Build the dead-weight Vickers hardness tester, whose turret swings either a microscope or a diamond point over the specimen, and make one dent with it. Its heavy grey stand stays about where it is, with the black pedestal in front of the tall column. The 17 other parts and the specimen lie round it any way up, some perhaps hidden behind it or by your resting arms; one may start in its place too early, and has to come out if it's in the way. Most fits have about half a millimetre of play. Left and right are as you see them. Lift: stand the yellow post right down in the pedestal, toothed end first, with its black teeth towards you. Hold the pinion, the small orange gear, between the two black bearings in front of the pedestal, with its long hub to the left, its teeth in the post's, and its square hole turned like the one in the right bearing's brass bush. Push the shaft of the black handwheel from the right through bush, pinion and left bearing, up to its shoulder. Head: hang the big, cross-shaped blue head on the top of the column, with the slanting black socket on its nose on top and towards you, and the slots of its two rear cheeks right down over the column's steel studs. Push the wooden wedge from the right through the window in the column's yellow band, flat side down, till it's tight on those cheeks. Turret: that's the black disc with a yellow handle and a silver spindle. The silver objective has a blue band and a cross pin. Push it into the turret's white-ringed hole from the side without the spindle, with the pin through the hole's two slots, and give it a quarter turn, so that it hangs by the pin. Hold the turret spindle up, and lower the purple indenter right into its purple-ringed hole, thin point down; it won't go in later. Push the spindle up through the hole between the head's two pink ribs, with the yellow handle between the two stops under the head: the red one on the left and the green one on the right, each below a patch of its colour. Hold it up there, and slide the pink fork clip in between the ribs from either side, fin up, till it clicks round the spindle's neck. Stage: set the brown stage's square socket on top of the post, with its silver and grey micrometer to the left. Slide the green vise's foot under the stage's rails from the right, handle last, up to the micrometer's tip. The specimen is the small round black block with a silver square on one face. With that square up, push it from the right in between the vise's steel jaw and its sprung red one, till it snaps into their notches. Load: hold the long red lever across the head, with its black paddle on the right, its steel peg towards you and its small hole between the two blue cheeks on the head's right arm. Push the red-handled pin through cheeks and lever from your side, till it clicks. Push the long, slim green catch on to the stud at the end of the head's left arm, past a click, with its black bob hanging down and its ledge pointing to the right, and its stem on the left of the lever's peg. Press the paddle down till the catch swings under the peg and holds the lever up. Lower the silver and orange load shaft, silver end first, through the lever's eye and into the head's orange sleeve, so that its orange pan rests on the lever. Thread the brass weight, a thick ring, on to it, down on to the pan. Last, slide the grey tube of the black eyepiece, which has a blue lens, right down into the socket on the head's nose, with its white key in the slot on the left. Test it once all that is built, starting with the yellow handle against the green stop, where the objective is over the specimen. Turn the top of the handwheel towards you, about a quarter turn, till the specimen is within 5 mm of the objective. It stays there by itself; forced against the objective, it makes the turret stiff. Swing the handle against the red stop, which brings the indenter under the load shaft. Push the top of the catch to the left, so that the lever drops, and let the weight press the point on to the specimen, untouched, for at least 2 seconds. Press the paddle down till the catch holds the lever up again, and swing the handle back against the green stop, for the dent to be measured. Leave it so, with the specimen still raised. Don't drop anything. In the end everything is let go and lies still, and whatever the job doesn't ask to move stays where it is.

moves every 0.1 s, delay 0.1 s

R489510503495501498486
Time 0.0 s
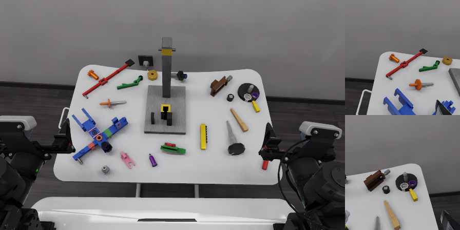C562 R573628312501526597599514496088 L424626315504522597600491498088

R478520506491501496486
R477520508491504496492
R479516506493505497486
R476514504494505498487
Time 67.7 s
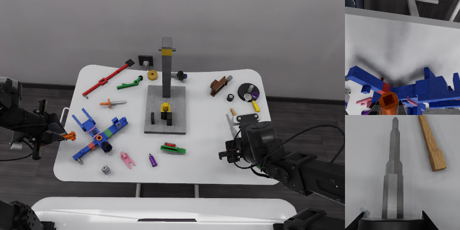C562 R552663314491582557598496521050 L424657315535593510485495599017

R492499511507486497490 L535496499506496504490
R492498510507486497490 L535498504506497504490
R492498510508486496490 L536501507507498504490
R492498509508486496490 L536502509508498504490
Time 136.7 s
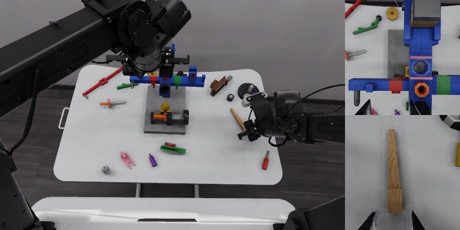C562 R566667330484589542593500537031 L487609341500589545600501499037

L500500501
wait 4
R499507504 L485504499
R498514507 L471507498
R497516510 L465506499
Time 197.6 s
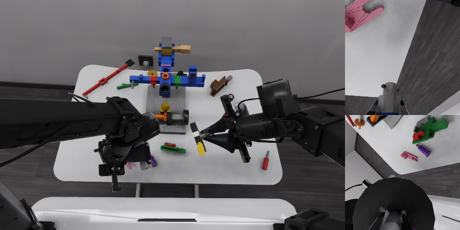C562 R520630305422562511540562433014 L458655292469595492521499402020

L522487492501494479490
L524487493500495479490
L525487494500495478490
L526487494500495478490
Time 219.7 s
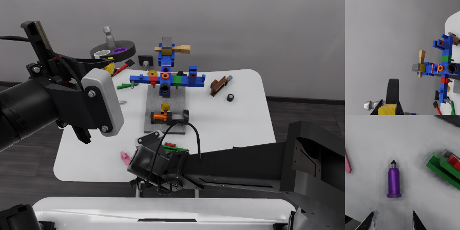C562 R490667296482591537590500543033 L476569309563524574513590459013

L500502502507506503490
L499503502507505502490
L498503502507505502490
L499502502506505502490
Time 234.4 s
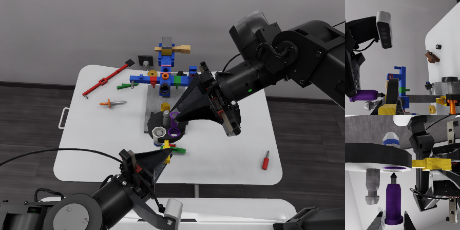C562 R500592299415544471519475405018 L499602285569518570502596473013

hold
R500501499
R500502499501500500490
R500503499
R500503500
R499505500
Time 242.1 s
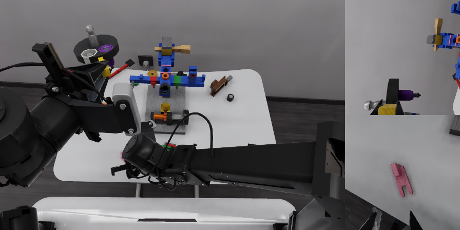C562 R474656298454581536586531540027 L473572312537518591513596476013

R489513508519488494500
R489513509519489494500
R490513509519489494500
R493507507514493496500
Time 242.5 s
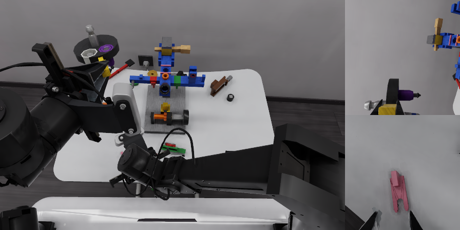C562 R471662299455577545581514558027 L473572312537518591513596476013

R493505507510495498500
R493504509507497499500
R493505508506497499500
R494503508506498500500
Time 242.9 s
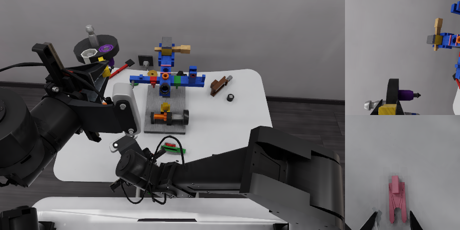C562 R469666300454575548577506564027 L473572312537518591512596476013

R494502508506499500500
R495502508506499499500
R495502508506499499500
R496502507505499500500
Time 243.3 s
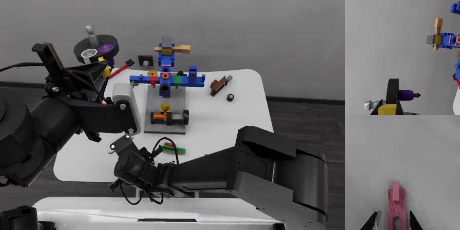C562 R468668302454573550575502566027 L473572312537518591512596476013

R497500506504500501500
R498497505
R499497504
R500498504
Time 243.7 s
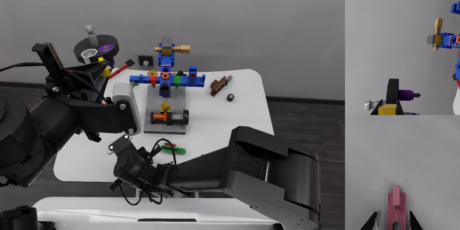C562 R467668302453572551574501567027 L473572312537518591512596476013

R500498504
R500499502
hold
hold
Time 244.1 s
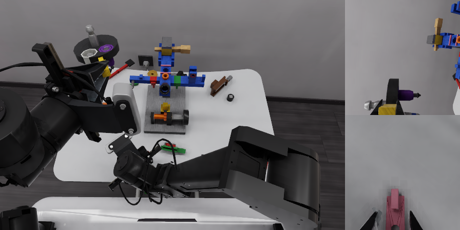C562 R467668303453571552575501566027 L473572312537518591512596476013

hold
hold
R494507505
R489515511
R489515512
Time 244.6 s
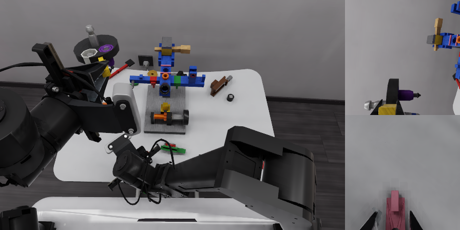C562 R466670304454571553575500566027 L473572312537518591512596476013

R490511510
R492504506
R495502502
R497500501499499500494
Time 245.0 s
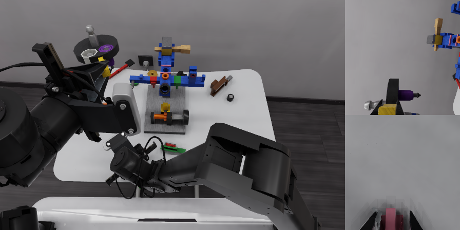C562 R463674308454571553575500566027 L473572312537518591512596476013

R497499500499499500494
hold
hold
hold
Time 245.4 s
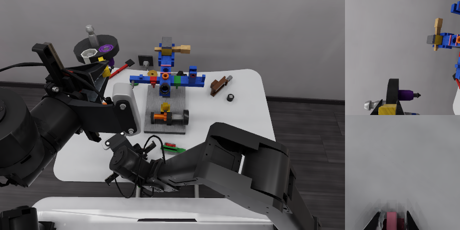C562 R463674308454571553575500566022 L473572312537518591512596476013

hold
R500500500500500500478
R500500500500500500478
R500500500500500500490
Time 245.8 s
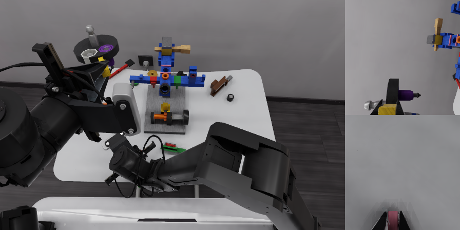C562 R463674308454572552575500566007 L473572312537518591512596476013

R500500500500500500493
R500500500500500500493
R500500500500500500493
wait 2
R501489500
R501477499
R501469499
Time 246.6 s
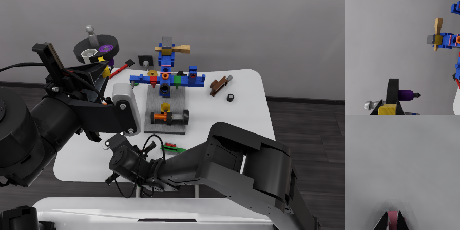C562 R463672308454572552575500566007 L473572312537518591512596476013

R501469498
R502481498
R501492499
hold
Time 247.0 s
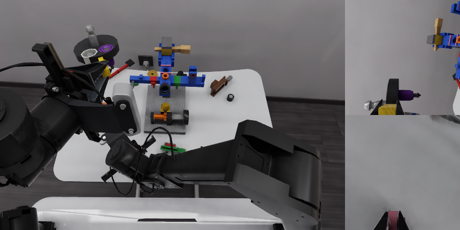C562 R463663307454572552575500567007 L473572312537518591512596476013

hold
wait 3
R507486498499496500493
R515473496498491499493
R517467494498488498493
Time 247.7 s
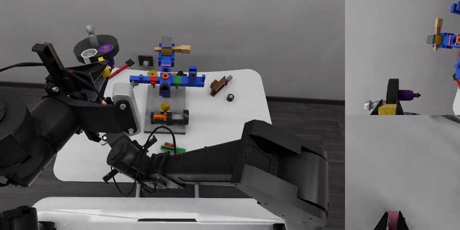C562 R465658306451572549572501570007 L473572312537518591512596476013

R521471494498487498493
R523474492497487498493
R522474492497487499493
R521473494498487500493
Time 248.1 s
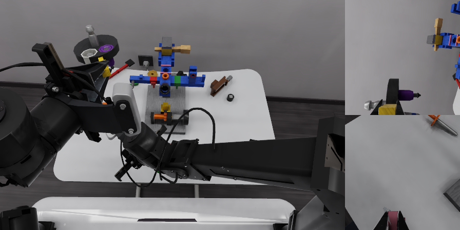C562 R473645305445573540561502579007 L473572312537518591512596476013

R523473495498487501493
R522473495498487502493
R518471499498487504493
R516471503499488505493
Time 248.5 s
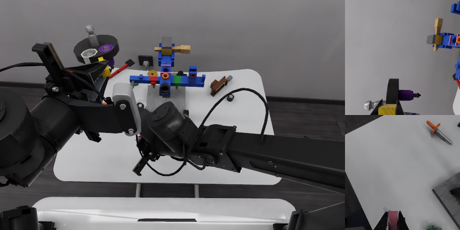C562 R481634305438572531550505587007 L473572312537518591512596476013

R514470504499488505493
R509468509500489505493 L502513495494500501490
R506468513501489506493 L504526489489501503490
R505470515501490506493 L504534486486501504490
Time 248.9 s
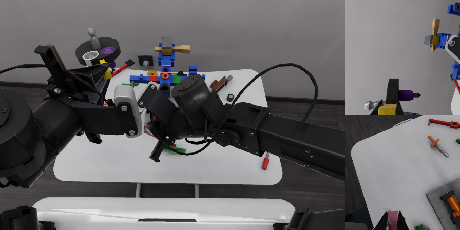C562 R485623309431568525541508591007 L474575311538522590511595472013

R502471518502490505493 L502535485486500505490
R499472521502490504493 L501535483487499506490
R497476522502491503493 L500534483488499506490
R496481524502491501493 L500533484489500508490
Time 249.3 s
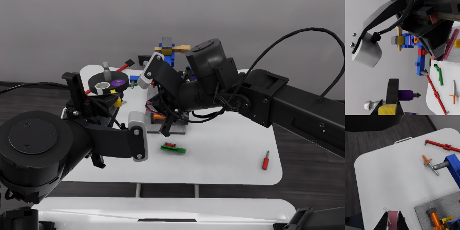C562 R486610320424562521531507595007 L476589304538541583503589455013

R494484528502491501493 L502535484490500509490
R493487528501491500493 L503535484490501510490
R492493528501491499493 L508534486492503510490
R489498528501490498493 L514533488494505510490
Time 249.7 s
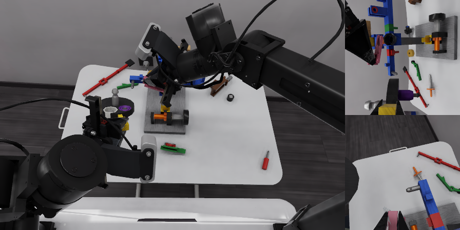C562 R484604333423562517524503597007 L479601298535555576491583445013

R488502529501490497493 L518534488494506510490
R493503516500492498493 L511520493497504506490
R492510513499492498493 L515517497499504503490
R488515516499491497493 L522519501501505503490
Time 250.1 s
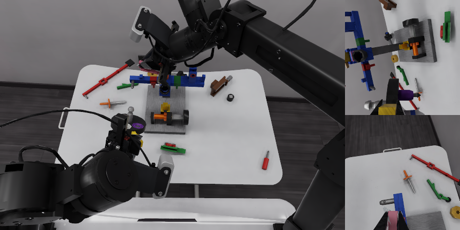C562 R481605342425565512516500599007 L485610295535561571481579441013

R485521521499490495493 L529525500500507504490
R491516511498492496493 L519515500500505503490
R498511503498494498493 L519512504502504501490
R502508500499495499493 L524515508504504501490
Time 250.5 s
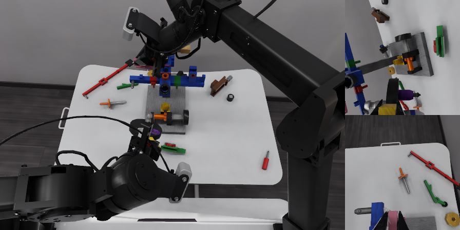C562 R477612349428569506508500600007 L494618295537563568474578443013

R503510501499495499493 L531520510505505500490
R501508500498496499493 L520511507503503499490
R500504498498497500493 L520508510505502498490
R499500497498498502493 L523511515507502498490
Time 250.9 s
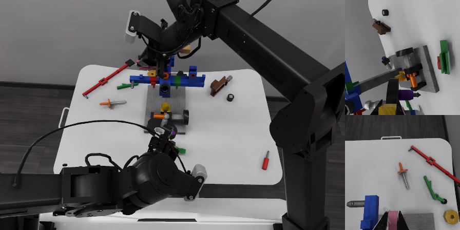C562 R478614350430571504505499600007 L502624298541561568471580447013

R498500497498498502493 L528516519508503498490
R498500497498498502493 L518508513506502498490
R498500497 L517506516508501496490
R499500498 L519509523510500495490
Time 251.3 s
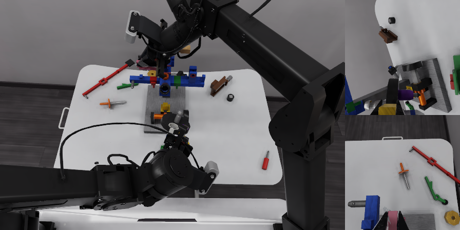C562 R478614349429570502503500600007 L511629304545553572472585455013

L521512528512499495490
L517508532515498493490
L512505536517496491490
L505501529514495493490
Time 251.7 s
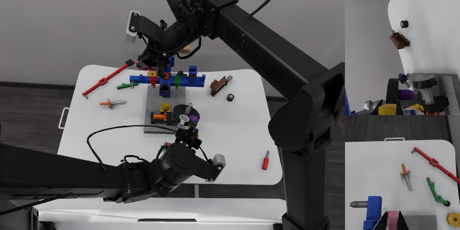C562 R478614349429570501503501600007 L518637315547539579478592468013

L498498529514493492490
L493499532516491491490
L484500533517489491490
L480496527515489492490
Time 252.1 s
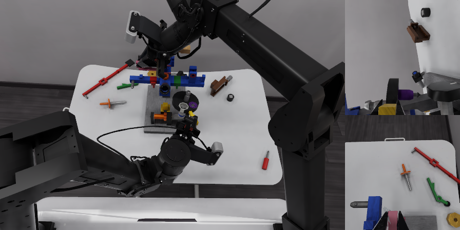C562 R478614349429570501503501600007 L516640326542520589488598483013

L483492519512491493490
L485493514509493494490
L486496510507494495490
L487497508506495496490
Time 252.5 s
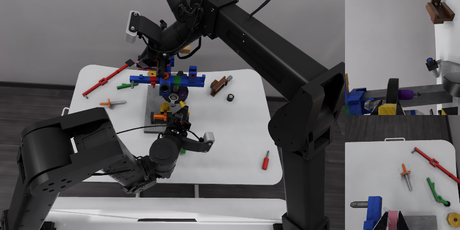C562 R478614349429570501503501600007 L510638333534506594496600495013

L489497506504495497490
L492497504503497498490
L494495503502498498490
L495494502502498498490
